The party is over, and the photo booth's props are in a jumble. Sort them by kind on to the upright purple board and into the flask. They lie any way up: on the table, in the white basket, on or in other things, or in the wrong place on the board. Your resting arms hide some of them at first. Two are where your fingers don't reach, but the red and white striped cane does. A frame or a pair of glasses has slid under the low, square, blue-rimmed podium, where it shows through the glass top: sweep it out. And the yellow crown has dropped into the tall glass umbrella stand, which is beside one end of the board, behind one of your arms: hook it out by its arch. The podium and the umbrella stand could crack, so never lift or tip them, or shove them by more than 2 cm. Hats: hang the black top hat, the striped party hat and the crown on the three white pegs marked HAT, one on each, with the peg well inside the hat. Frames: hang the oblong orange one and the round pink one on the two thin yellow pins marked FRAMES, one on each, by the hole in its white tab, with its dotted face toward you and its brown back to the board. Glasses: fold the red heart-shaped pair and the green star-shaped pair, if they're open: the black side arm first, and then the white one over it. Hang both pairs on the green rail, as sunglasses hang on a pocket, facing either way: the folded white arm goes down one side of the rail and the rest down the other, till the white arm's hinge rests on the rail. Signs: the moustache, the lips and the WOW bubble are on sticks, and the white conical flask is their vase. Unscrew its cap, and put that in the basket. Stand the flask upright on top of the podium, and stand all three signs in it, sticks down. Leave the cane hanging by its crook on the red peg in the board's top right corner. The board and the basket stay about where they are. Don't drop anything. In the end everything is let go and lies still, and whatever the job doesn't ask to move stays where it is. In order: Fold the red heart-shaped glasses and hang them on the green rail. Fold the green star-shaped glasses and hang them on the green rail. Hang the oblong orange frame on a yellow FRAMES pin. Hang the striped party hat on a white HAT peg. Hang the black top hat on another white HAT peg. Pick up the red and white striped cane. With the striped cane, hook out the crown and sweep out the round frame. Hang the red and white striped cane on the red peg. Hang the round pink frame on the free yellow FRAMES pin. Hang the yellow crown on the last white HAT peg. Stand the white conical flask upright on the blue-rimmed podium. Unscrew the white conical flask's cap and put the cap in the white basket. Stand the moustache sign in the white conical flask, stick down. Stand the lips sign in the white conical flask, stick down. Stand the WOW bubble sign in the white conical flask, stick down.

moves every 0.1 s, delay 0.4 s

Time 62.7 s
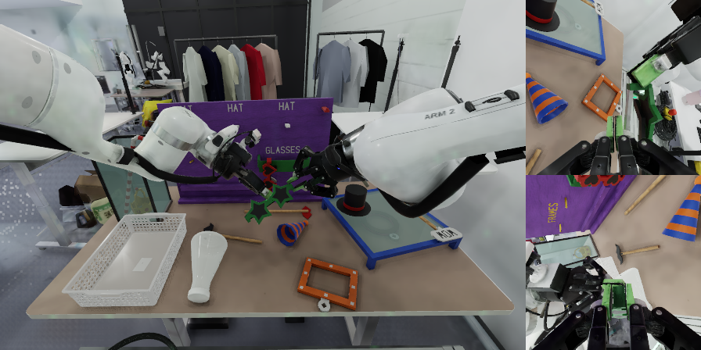C529 R513577379438564545554577466015e620505265 L502586377576555465509438422000e405508299

hold
L492496511
L484492524
L483492524
L487492520500502500540
L490490519502503500540
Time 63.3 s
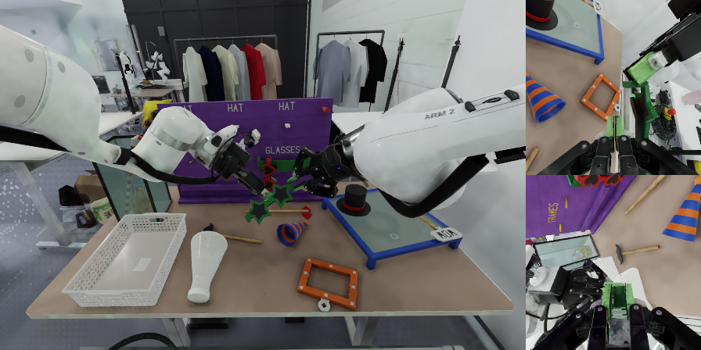C529 R513577379438564545554577466015e620505265 L501586378576555466509439422000e405507299

R504496511503500496490 L491480506504504501540
R508492522505500491490 L496474487504505502534
R509491530506500488490 L504470473505505502525
R503496517503500492490 L502483485503502502516
R504495516504500493490 L498487489503502502507
